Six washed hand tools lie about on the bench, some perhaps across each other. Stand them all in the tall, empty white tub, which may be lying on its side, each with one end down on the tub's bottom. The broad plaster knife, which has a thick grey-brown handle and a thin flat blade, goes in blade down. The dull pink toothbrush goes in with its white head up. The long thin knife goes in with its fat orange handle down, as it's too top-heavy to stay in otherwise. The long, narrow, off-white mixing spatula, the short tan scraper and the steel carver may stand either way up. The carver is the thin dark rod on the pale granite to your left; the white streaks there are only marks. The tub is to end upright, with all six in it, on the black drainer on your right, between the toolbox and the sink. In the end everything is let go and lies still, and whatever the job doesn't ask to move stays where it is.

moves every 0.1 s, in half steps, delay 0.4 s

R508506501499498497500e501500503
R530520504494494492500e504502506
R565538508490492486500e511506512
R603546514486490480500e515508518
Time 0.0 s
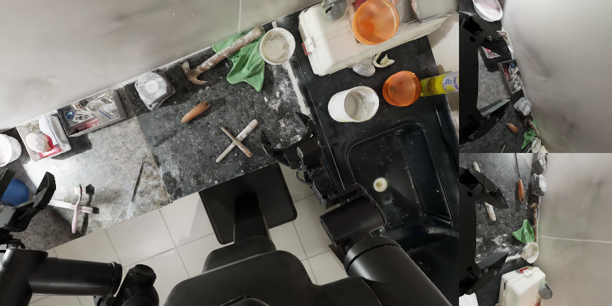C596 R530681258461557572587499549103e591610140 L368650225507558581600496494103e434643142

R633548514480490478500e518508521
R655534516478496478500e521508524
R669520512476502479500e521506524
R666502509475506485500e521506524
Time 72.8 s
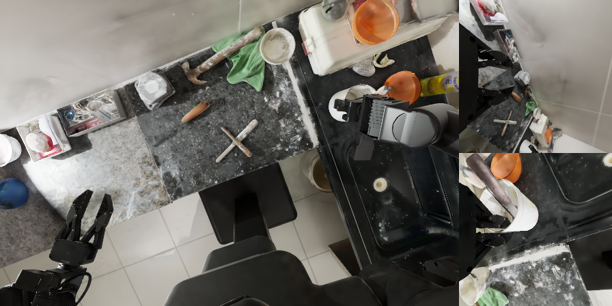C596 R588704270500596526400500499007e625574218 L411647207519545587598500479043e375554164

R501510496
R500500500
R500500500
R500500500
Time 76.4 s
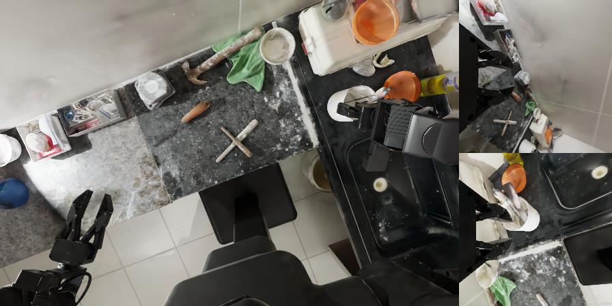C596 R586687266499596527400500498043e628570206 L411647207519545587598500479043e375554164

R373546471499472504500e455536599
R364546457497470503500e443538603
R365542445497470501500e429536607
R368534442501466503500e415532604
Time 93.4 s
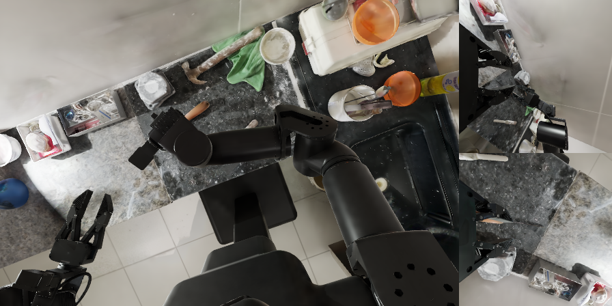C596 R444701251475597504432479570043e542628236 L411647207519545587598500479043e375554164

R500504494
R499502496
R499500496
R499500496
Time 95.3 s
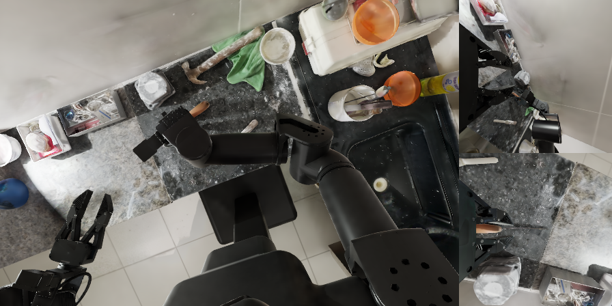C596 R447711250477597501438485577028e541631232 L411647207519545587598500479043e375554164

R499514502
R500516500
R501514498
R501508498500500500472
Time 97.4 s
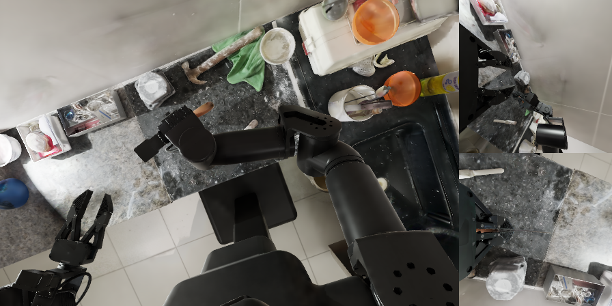C596 R453701250477597501441485580005e548628238 L411647207519545587598500479043e375554164

R566448512502512501496
R537468509501506503496
R509488503
hold
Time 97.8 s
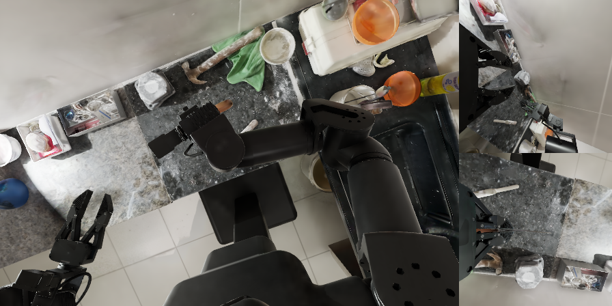C596 R469690253478597503449485585005e560625241 L411647207519545587598500479043e375554164

hold
hold
R495500496e499502497
R486502493498500506496e501508490
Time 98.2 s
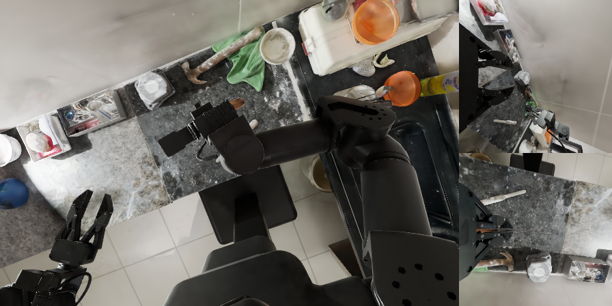C596 R474686255477597505452484586005e565624242 L411647207519545587598500479043e375554164

R475502487497498514496e509516480
R467502480495498520496e516524465
R460498474493500525496e522530455
R454494474493504533496e528534444
R453486477493508538496e534536433
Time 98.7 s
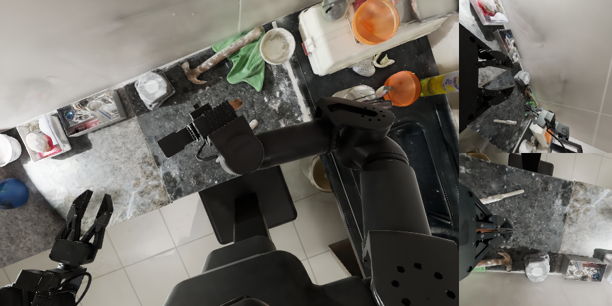C596 R470686254472596504452482586005e566626240 L411647207519545587598500479043e375554164

R458480488494512542496e539534423
R463468498494518547496e545530414
R480460514496524547496e548524409
R498450531498532548496e550516403
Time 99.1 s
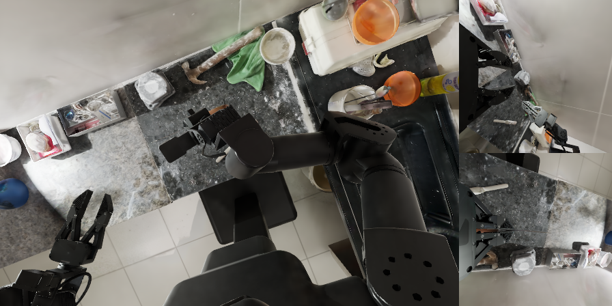C596 R460684249451587502458474587005e572631229 L411647207519545587598500479043e375554164

R522444548498538548496e554508398
R547438561501542547496e555498396
R574438574505548542496e554488398
R600438579506552538496e553478402
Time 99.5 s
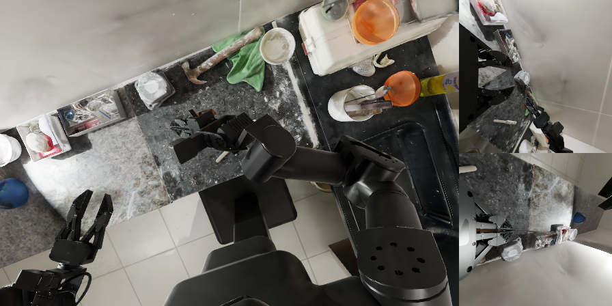C596 R453674253424564512484464592005e580636212 L411647207519545587598500479043e375554164

R619438577507552534496e554470406
R636442572509552530496e549462413
R645444563508548526496e546458421
R645448552508544520496e541454430
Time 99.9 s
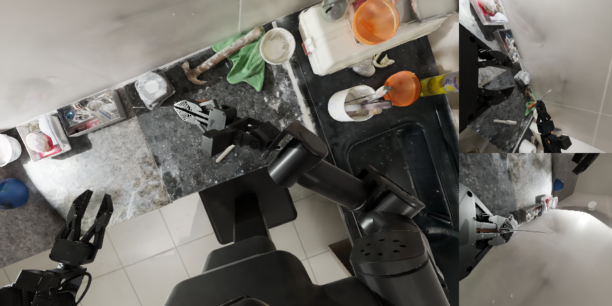C596 R465658268416534541528462588005e591634193 L411647207519545587598500479043e375554164

R638450541509542516496e535456440
R621454529508534513496e530458451
R600464518507526511496e524464462
R575472511506520506496e517472474
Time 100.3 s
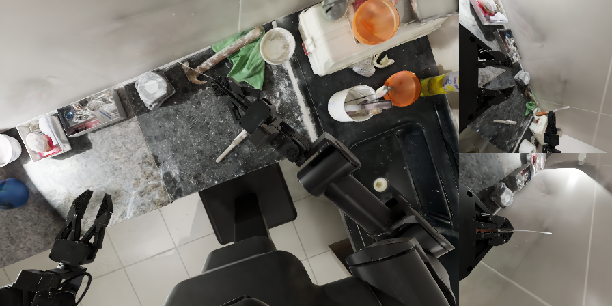C596 R494645283431514571564466569005e600627177 L411647207519545587598500479043e375554164

R543486504503512503496e510484484
R516494501e504494495
hold
hold
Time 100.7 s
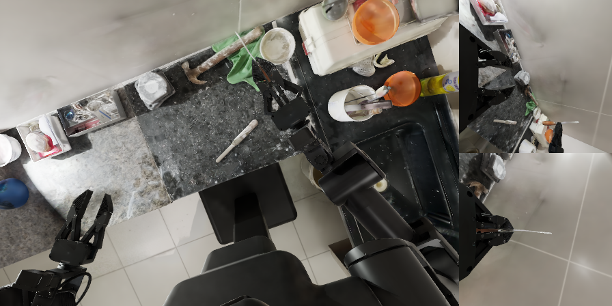C596 R515636288447504584580469552005e604620169 L411647207519545587598500479043e375554164

hold
hold
R511498506502504501496e498502499
R540498524502518505496e490506492
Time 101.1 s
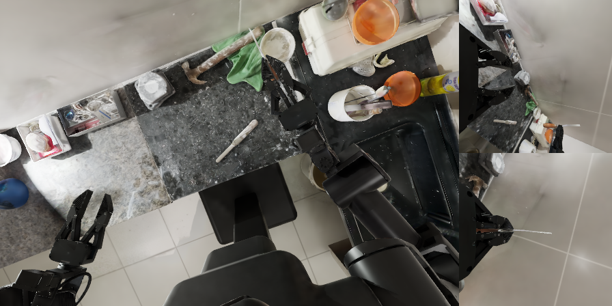C596 R517636288448503585581469550005e605619168 L411647207519545587598500479043e375554164

R582500543505536510496e479514486
R622500551509550516496e469520481
R655506547510562520496e459524477
R682520531509572522496e452526475
R695530504509576522496e447526475
R694542476507576522496e445524475
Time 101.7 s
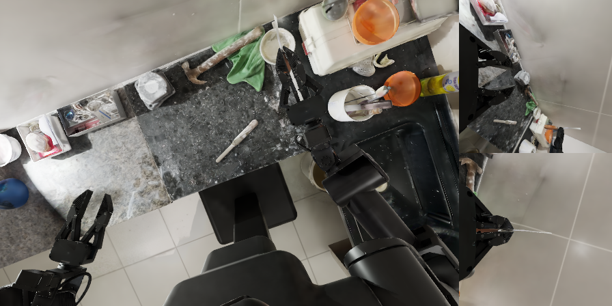C596 R533635295470496595592474528005e601621165 L411647207519545587598500479043e375554164

R682552451505574521496e446522477
R657556432504568520496e449520482
R624554424501558515496e457516485
R588544435501544511496e465512490
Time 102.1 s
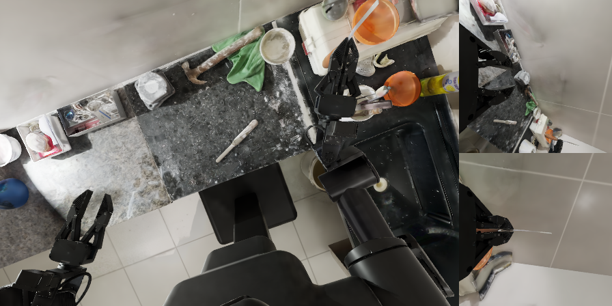C596 R573640296525489596596489474005e592626160 L411647207519545587598500479043e375554164

R550528460502526507496e479508495
R518510485501510504496e490504499
hold
hold
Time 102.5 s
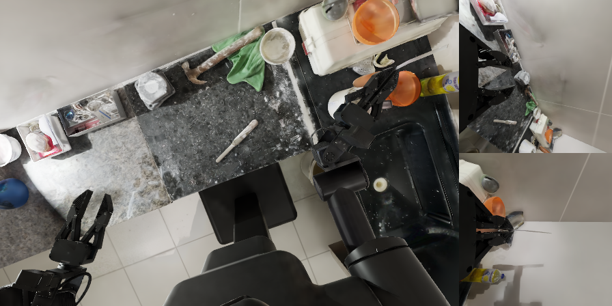C596 R600651282564493577577500436005e584628157 L411647207519545587598500479043e375554164

hold
hold
R501506503494500498496e503498499
R504516506485500499496e510494497
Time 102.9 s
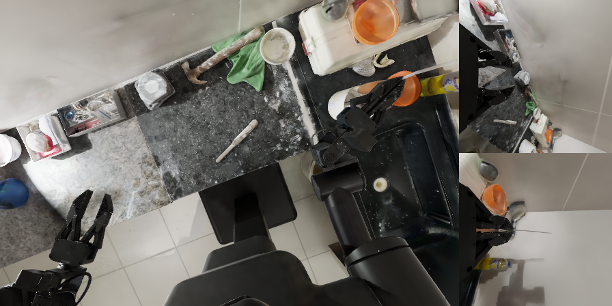C596 R603652280568494574574502432005e582629156 L411647207519545587598500479043e375554164

R504516506483500500496e512492496
R501504503492498499496e508494496
hold
hold
hold
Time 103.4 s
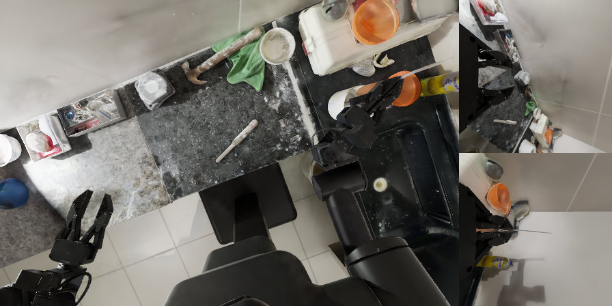C596 R603655280568500573573496432005e583629156 L411647207519545587598500479043e375554164

hold
R502508501e499502504
R501532503e495510513
R501560504e489520526
R496578505e486526535
R496586505e484528541
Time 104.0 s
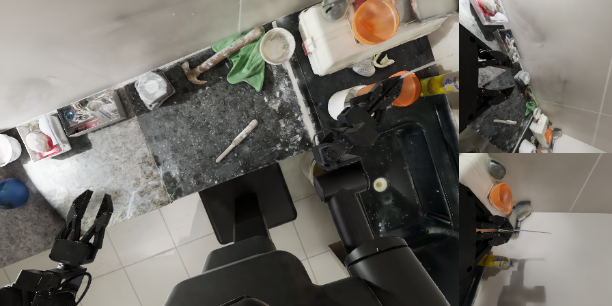C596 R604655280567500574574496433005e583629157 L411647207519545587598500479043e375554164

R494584506e482528545
R492572506e483524543
R492554504e486520535
R495534502e492512525
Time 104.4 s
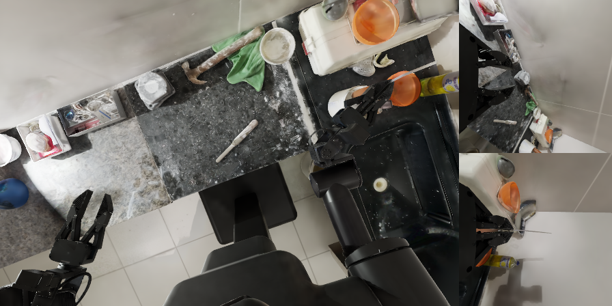C596 R605669280568500574574496432005e581632161 L411647207519545587598500479043e375554164

R494514504e495506513
R496502505
R497498503
R497498503
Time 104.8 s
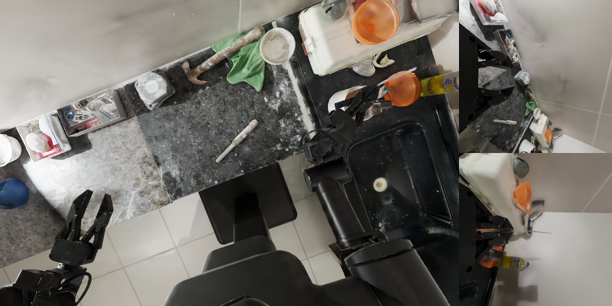C596 R604681280567500574574495433005e579636167 L411647207519545587598500479043e375554164

R497500501
R497500501
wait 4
R499518502
R499538502
R497530501500500500518e512506532
R496510501500500500518e529496525
R494498504500498500515
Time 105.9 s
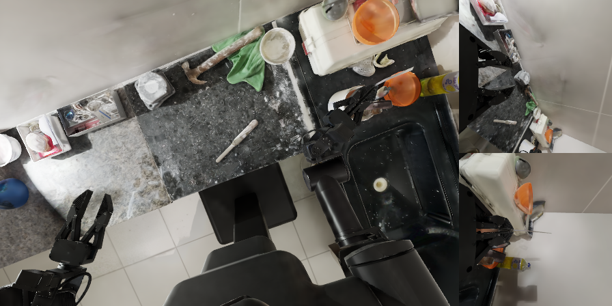C596 R604682281567500574574496433005e579636170 L411647207519545587598500479043e375554164

R496502501498500499506
R483484481
R468464464e534478469
R461458453499498502522e536472462
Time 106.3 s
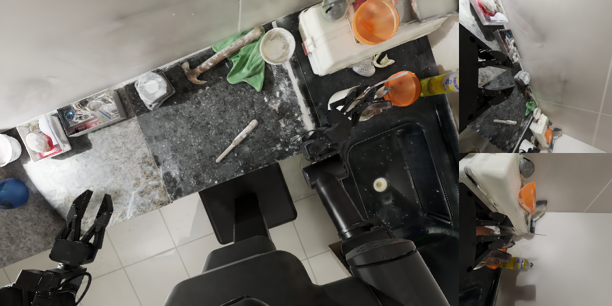C596 R603685281567500574574496433020e581637173 L411647207519545587598500479043e375554164

R458458456497496501522
R475460468489500509517
R493460485481500519506
R502450494480500521500
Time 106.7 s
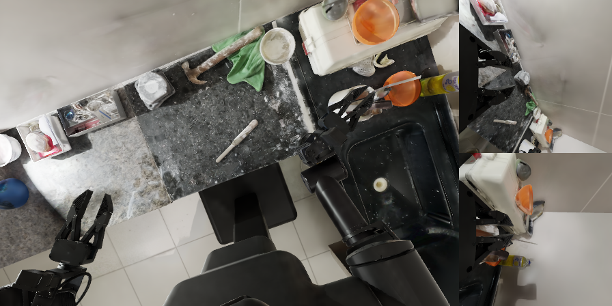C596 R598679276568499574573496432026e585634169 L411647207519545587598500479043e375554164

R501448496481500519500
R501468496490500511500e517474476
R501486498e497492484
R505504493
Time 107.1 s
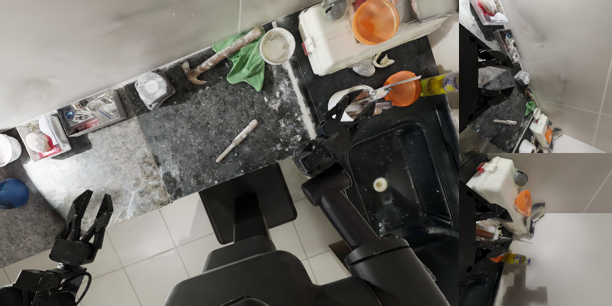C596 R595671272567515573574496433043e591627162 L411647207519545587598500479043e375554164

R503500497
hold
hold
hold
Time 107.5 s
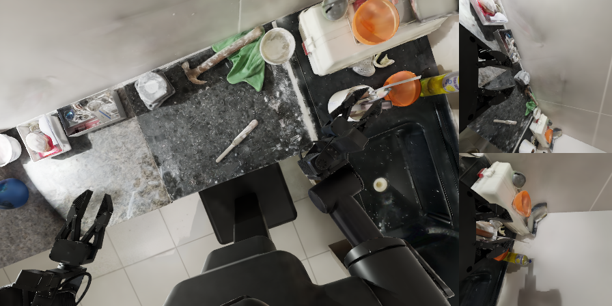C596 R595667272566521572574497433043e595623159 L411647207519545587598500479043e375554164

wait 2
R497504501e501502503
R487510506499500508500e499506508
R470520513499498516500e499510516
R453526520498498523500e499516527
R436536525496498530500e496520535
R423540528496496537500e496524543
R410542528495494539500e496524549
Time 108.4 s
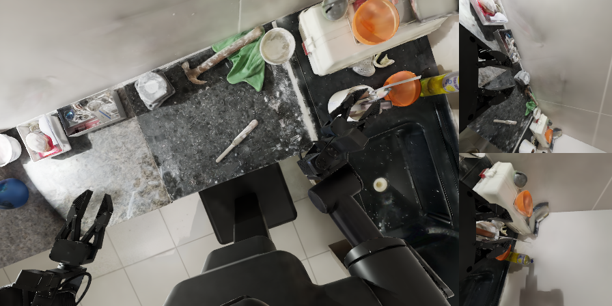C596 R593669272565526571574500433043e594624160 L411647207519545587598500479043e375554164

R396546525490494541500e494526555
R386548524488494542500e491526563
R376544521486492542500e492524567
R373544513482490540500e492520571
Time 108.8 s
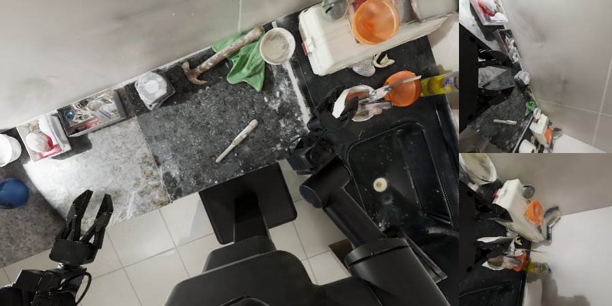C596 R579678277555544571573515434043e594628168 L411647207519545587598500479043e375554164

R372540504480490540500e493518574
R372536496477488536500e493514576
R378534485474488533500e493510576
R390530477471488528500e493506576
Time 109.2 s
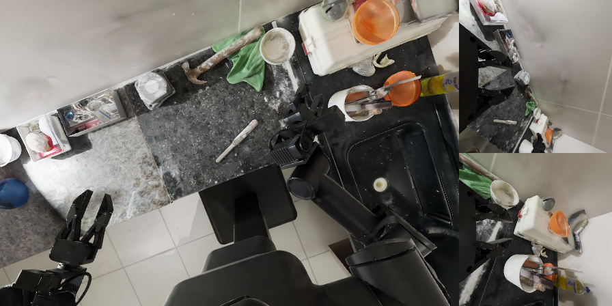C596 R554690279534567565569529434043e592632180 L411647207519545587598500479043e375554164

R403530469469488521500e493500576
R418526461469488517500e492496573
R432524457470488513500e494492568
R450522455472490507500e495490564
